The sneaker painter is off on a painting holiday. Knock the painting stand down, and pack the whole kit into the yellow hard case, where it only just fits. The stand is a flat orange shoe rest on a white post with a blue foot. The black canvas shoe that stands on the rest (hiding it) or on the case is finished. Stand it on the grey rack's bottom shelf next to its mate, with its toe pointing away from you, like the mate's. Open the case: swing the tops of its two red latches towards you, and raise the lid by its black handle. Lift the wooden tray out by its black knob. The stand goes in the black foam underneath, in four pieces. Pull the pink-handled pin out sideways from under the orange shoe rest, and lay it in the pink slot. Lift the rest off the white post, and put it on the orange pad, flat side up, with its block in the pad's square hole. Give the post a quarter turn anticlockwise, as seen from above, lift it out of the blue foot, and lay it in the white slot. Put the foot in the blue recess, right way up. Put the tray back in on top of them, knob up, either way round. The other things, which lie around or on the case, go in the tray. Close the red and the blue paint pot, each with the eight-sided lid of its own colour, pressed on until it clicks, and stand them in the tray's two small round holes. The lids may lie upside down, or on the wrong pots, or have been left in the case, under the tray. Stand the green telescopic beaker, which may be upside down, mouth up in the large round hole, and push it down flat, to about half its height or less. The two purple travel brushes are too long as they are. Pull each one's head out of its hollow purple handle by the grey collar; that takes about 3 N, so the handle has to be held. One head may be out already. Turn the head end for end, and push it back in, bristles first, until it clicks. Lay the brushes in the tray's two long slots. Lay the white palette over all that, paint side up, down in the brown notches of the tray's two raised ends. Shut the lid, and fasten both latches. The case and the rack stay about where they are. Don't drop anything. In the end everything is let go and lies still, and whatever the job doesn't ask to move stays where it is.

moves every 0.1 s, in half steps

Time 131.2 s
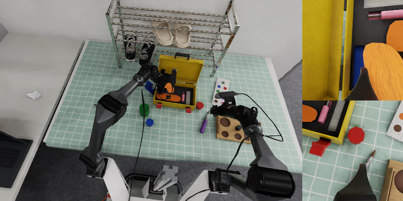C559 R593692351494584553599499512056 L530700391545587522486531406056

L524572462478506507490
L524578462478506507490
L522576461476506506490
L522574461477506505490
L522574461479504505490
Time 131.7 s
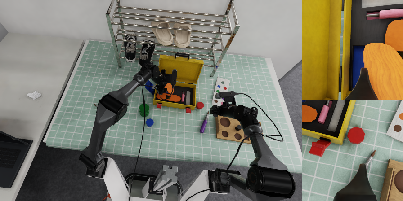C559 R593692351494584553599499512056 L530701391544588521484530406056

L522574461479504505490
L522574461477504505490
L522574461477504505490
L522574461479504505490
L522574463479504505490
L522574463477504505490
L522574461477504505490
L522574461477504505490
L522574463477504505490
L522574463479504505490
L522574463479504505490
L500500500500500500490
hold
L503510497
L506512494
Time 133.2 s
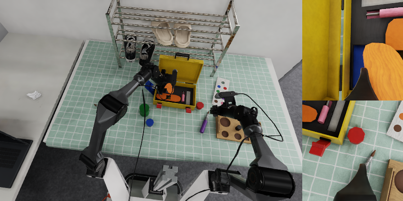C559 R593692351494584553599499512056 L530701391543588521484531406056

L506512494
L494504500493496491490
L481496506491494484490
L468490512488490474490
L460486511483488471490
L452486510482488468490
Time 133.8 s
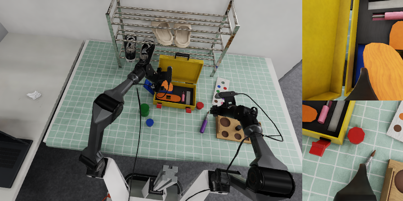C559 R593692351494584553599499512056 L526698393553582521492529405056

L448488509481488470490
L447490506481490470490
L448490503481490470490
L451488500482492466490
L449490501483492464490
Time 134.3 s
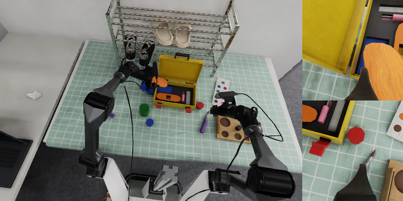C559 R593692351494584553599499512056 L516697398568570521509520402056

L449492501481492464490
L453494500481494464490
L467494497489498473490
L471494498492498476490
L472494501491496478490
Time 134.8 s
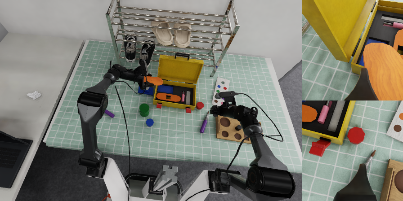C559 R593692351494584553599499512056 L508697399579558520518509402056

L474494501491496478490
L476494502492498480490
L482494502495498485490
L482494502494498487490
L480492503495498485490
